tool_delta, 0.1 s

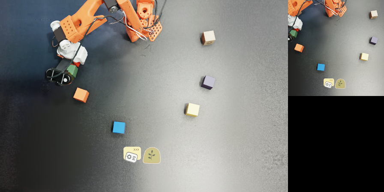R -193 687 259, 0 100 0, 93 -1 -36, 44. Camera 705, 0 98 22, 100 0 0

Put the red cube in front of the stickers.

R502494500500500503474
